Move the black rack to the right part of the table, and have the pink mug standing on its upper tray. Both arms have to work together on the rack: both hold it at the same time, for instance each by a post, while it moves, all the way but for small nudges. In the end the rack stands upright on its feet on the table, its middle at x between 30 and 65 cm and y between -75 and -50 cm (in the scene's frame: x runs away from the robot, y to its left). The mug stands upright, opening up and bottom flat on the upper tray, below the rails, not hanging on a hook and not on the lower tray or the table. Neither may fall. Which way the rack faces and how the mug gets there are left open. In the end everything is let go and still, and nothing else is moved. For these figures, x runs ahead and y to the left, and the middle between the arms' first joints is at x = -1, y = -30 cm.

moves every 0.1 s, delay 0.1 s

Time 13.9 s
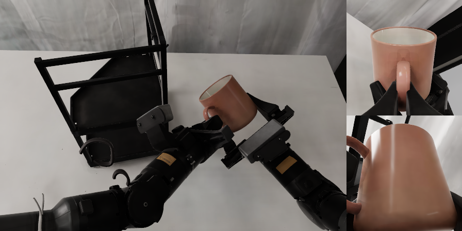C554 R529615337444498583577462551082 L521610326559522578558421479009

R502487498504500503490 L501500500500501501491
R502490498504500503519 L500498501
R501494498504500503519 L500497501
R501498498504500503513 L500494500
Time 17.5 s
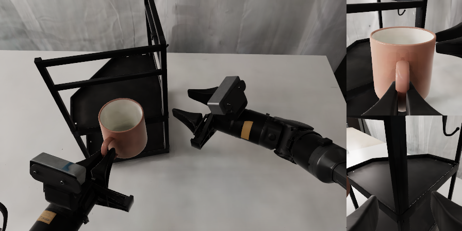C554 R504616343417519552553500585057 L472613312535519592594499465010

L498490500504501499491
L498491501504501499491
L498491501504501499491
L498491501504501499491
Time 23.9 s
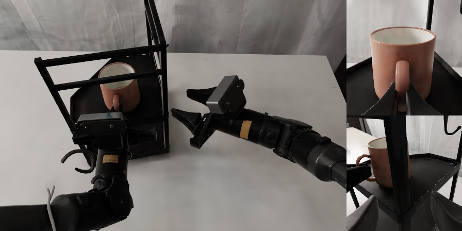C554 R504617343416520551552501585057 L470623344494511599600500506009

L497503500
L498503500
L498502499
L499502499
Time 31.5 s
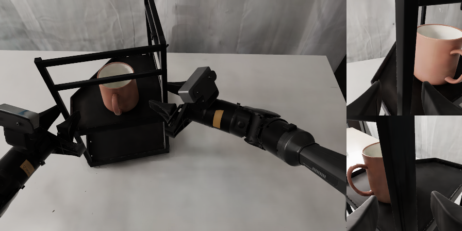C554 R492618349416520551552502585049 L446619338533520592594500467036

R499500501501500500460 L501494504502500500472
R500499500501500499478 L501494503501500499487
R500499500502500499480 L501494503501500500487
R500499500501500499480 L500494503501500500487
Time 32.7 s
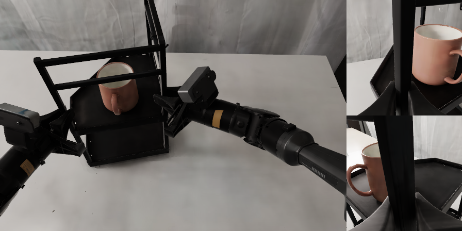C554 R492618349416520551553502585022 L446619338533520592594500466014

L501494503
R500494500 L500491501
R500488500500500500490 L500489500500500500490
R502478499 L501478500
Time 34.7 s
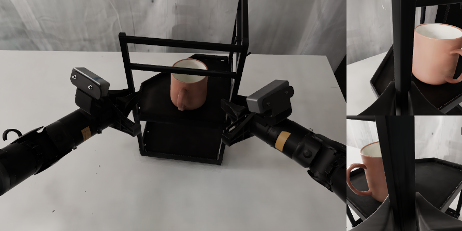C554 R529615343442526577580504559022 L482616349564525573576495435014

R534481495507509502490 L539482514507511500490
R530481496507508502490 L535482512507510500490
R531481496506508502490 L536482512506510500490
R532481496506509502490 L539483513506511500490
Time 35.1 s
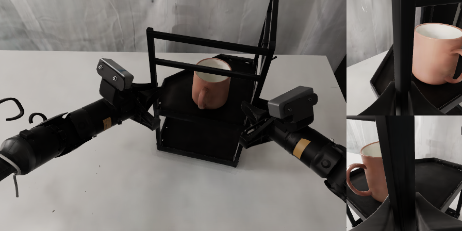C554 R540615341451526583586503550022 L494617352571525566568495427014

R530481496506508502490 L536483512506510500490
R530482496507508502490 L537484513506510500490
R531482497507508502490 L540484513506510499490
R529481497507508501490 L536484512506510499490
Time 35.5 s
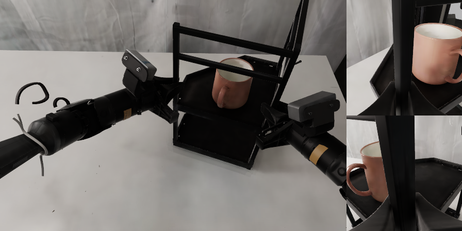C554 R552616340462526589592503539022 L508617357579525556559495419014

R529481497507508501490 L537484513506510499490
R530480497507508501490 L539483513506510499490
R528480498507507501490 L536483512506509499490
R525486498507507501490 L534489511506509499490
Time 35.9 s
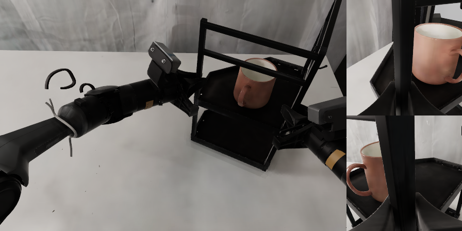C554 R562616339472526592596502529022 L520618361585524547549495413014

R523492498507506502490 L532495511505508500490
R515497498507504501490 L522500508506506500490
R507502499506501502490 L512505504505503500490
R501505500505500502490 L505509503504501500490
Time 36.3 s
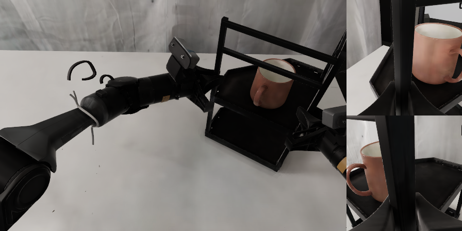C554 R568617339478524594597501523022 L527619363588522541543496410014

R499507501504499502490 L503513503
R499506500503499501490 L502513503
R498505500 L502514502
R497505500 L501514502
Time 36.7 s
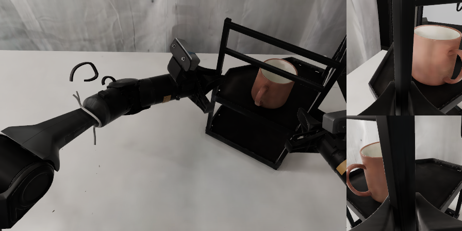C554 R569618339479521596598501522021 L528619363589519541541499409014

R497505499 L501515502
R497506499500498501540 L501515502498498502540
R497506499500498501540 L501516502498498502540
R497506499500498502537 L501514502498498502531
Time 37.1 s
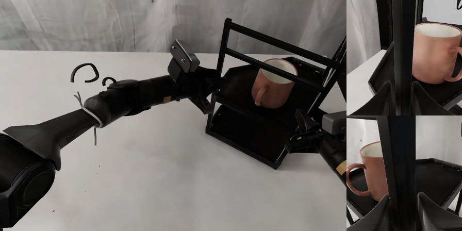C554 R569619339478520596598500522049 L528623363589521540541499409043

R498506499500499502517 L500503502500498500511
R500502490 L493494498
R503498482 L485489494
R504494476500499503500 L480483491
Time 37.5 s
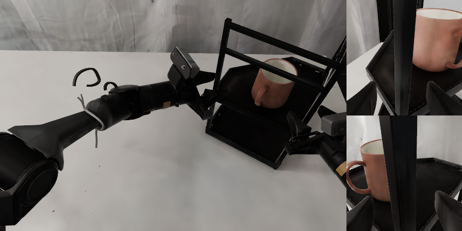C554 R570618337479520596598499521066 L526626362589523540541498409054

R502493475500498503500 L479477492502498498500
R500494477500498503500 L482477492503499498500
R498496480499498504500 L485481493
R497499486499498504500 L491485495
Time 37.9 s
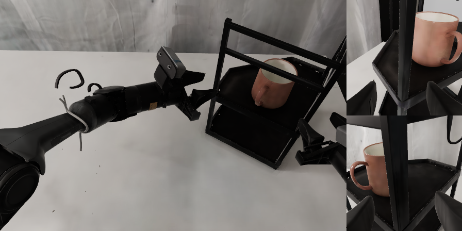C554 R572615331479519596598498521066 L520622360589522540542497409054

R497500488499498504500 L493486496
R497501489499498503500 L493487496
R497500489499498503500 L492486496
R497501489499498503500 L492486496
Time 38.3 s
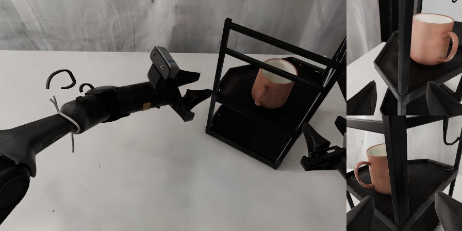C554 R573614328479519596598499522066 L518621359589522540542498409054

R498501489499498503500 L493486496
R498500489500498503500 L493487496
R496501492500498504500 L496488497
R495502494499498504500 L498489498
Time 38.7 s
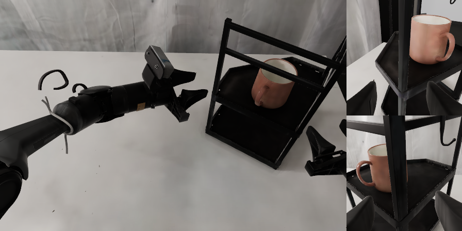C554 R573613325479519596598498522066 L515620357589522540542498409054

R495504496499499504500 L499490499
R496504497499499503500 L499490500
R496504498499499503500 L500490500
R497503498499499503500 L500490500
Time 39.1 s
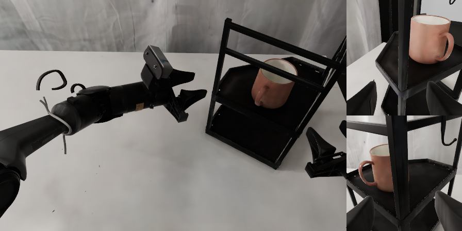C554 R573613325478519596597499522066 L515619357589522540541498409054

R497503498499499503500 L500490500
R497503498499499503500 L500490500
R497503498500499503500 L500490500
R497503498500499503500 L500490500
R497503498 L500490500
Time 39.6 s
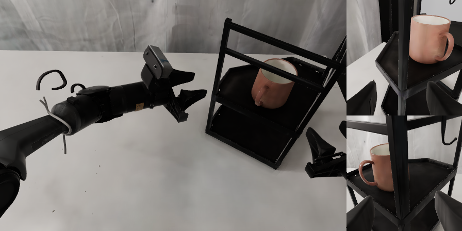C554 R573613325478519596597499522066 L515619357589522540541498409054

R497503498500499503500 L500492500
R497503498500499503500 L500495500
R497503498500499503500 L500497501
R497503498500499503500 L500498502
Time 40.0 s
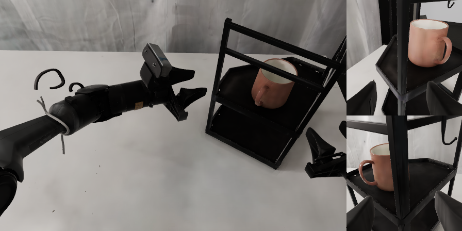C554 R573613325478519596597499522066 L515617357589521540541499409054

R497502498500499503500 L500499502
R498501499 L499499502
L499499502
L500499502
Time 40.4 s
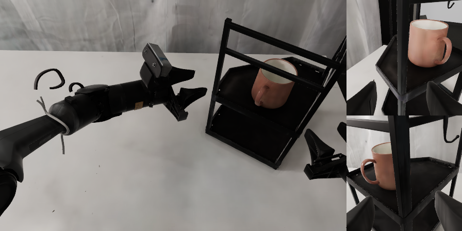C554 R572613324477519595597500523066 L515617357589521540541499409054

L500499502
L500499502
L499499502
L499499502
L500499502
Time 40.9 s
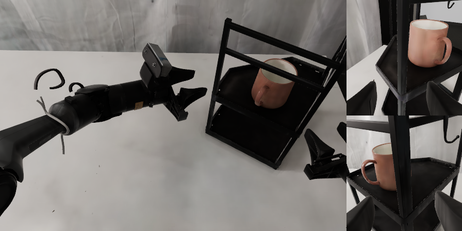C554 R572613324477519596597501523066 L515617357589521540541499409054

hold
L500499502
L499499502
L499499502
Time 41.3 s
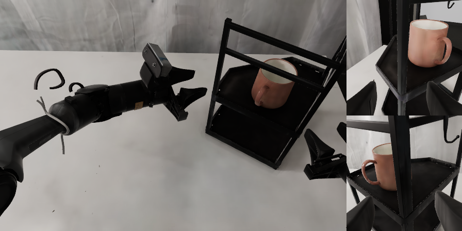C554 R572613324477519596597501523066 L515617357589521540541499409054

L500499502
L500499502
L500499502
L499499502
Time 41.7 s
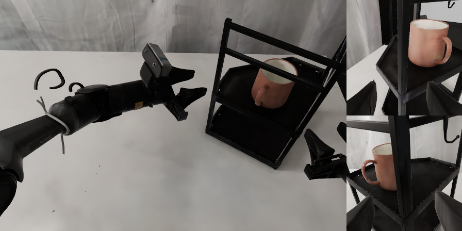C554 R572613324477519596597501523066 L515617357589521541542499409054

L499499502
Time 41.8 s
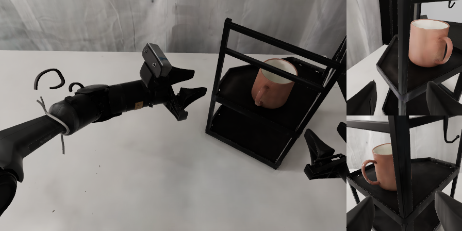C554 R572613324477519596597501523066 L514617357589521541542499409054

done
